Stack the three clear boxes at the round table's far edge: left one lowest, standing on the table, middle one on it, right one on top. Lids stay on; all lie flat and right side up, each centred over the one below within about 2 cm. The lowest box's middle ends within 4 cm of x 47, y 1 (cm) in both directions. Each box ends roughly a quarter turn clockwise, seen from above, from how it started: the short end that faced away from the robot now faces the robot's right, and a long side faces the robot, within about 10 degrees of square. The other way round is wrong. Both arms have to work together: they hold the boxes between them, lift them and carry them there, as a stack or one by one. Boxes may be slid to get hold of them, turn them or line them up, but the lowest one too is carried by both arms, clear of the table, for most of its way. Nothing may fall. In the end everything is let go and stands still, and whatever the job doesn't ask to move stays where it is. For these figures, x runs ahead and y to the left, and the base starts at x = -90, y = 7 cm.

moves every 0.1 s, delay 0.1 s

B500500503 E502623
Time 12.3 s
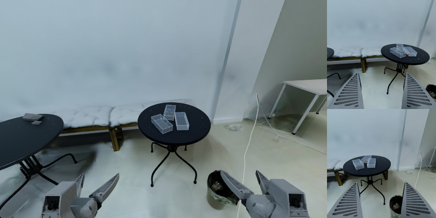C530 R572613333502534594600500498119e551564172 L443617331501538593600497500118e442561169 E500533

E500622
E500576
E500518
hold
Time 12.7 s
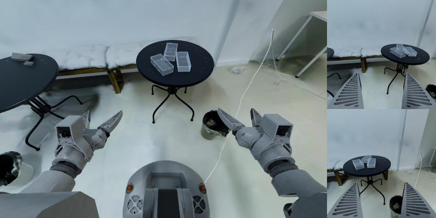C553 R572606329502534594600500498119e550556168 L442609327501538593600497500118e441553166 E500554

B505499500
B510499500
B515498500
B519498500
B520497500
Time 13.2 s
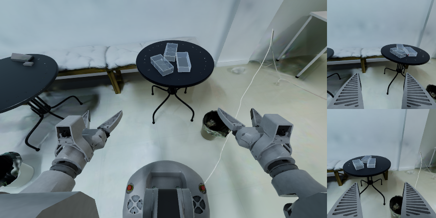C553 R572606330502534594600500498119e550556168 L442609328501538593600497500118e441553166 E500554

B521496500
B521496500
B521496500
B521496500
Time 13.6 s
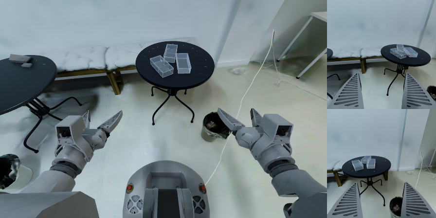C553 R573606330502534594600500498119e552557168 L443609328501538593600497500118e443554166 E500554

B521496500
B521496501
B521496501
B521496500
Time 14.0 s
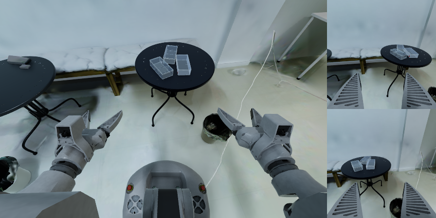C553 R572606327502534594600500498119e550556165 L442609326501538593600497500118e441554164 E500554

B521496500
B521496500
B521496500
B521496500
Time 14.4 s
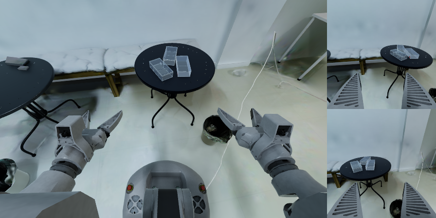C553 R571606328503534594600500497119e548556167 L442609328502538593600497499118e439553166 E500554

B521496500
B521496500
B521496500
B520496500
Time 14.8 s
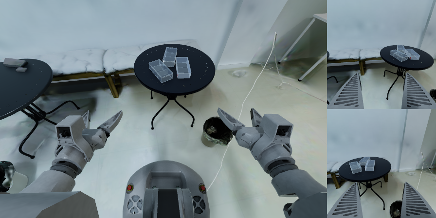C553 R568604332502534594600500498119e546555170 L439607331502538593600497500118e437552169 E500554

B520496500
B520496500
B521496500
B521496500
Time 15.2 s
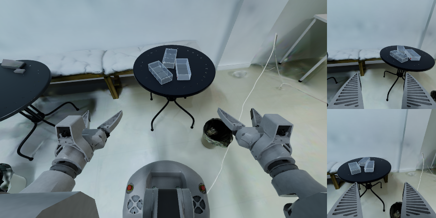C554 R572603328502534594600500498119e550554167 L442607327501538593600497500118e441551165 E500554

B521496500
B521496500
B521496501
B521496500
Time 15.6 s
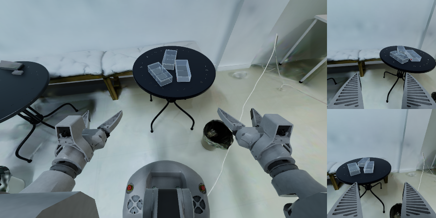C553 R569603330503534594600500497119e546554169 L440607330502538593600497499118e437551168 E500554

B521496500
B521496500
B521496500
B521497500
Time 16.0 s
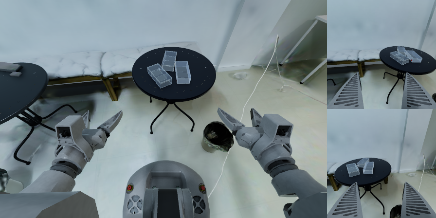C554 R571608325503534594600500496119e546558164 L441611325503538593600497498118e437556163 E500554

B521497500
B521496500
B521496500
B521496500
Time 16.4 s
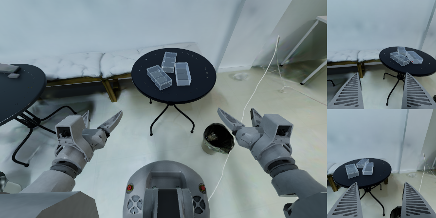C554 R572608327503534594600500497119e549558166 L443611327502538593600497499118e440555165 E500554

B521496500
B521496500
B521496500
B521496500
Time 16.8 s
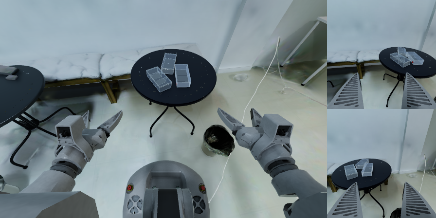C553 R573606330502534594600500498119e552557169 L443609328501538593600497500118e443554166 E500554

B521496500
B521496500
B521496501
B521496501
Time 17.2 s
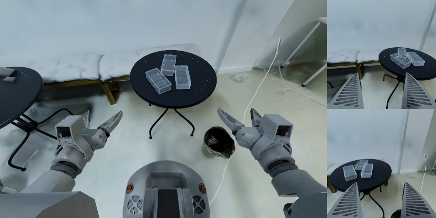C554 R570606328502534594600500498119e548557167 L441610327501538593600497500118e439554164 E500554

B521496500
B521496500
B521496500
B521496500
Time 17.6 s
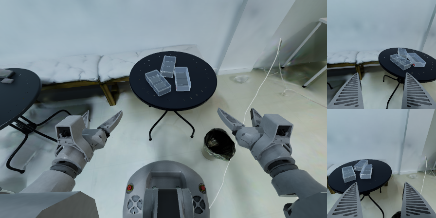C554 R571607328502534594600500497119e549558167 L442611327502538593600497499118e439555165 E500554

B521496500
B520496500
B520496500
B520496500
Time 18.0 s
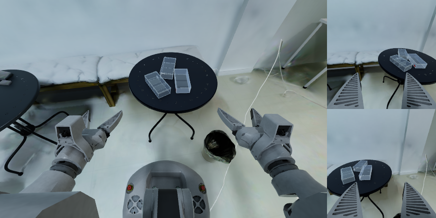C553 R572605327503534594600500497119e550556166 L443609327502538593600497499118e440553165 E500554

B521496500
B521496500
B521496500
B521496500
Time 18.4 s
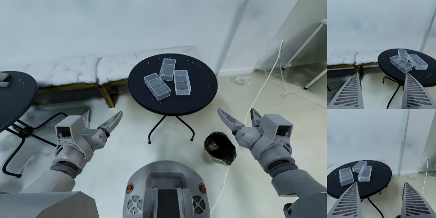C554 R571609328502534594600500498119e549560167 L441612327501538593600497500118e440557165 E500554

B521496500
B521496500
B521496500
B521497500
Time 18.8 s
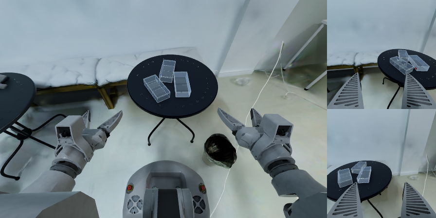C553 R572605331502534594600500498119e552556169 L443608329501538593600497500118e442553167 E500554

B521497500
B521496501
B521496500
B521496500
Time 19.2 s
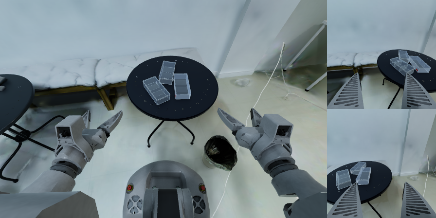C554 R571603331502534594600500498119e550554170 L442607330501538593600497500118e440551168 E500554

B521496500
B521496500
B521496500
B521496500
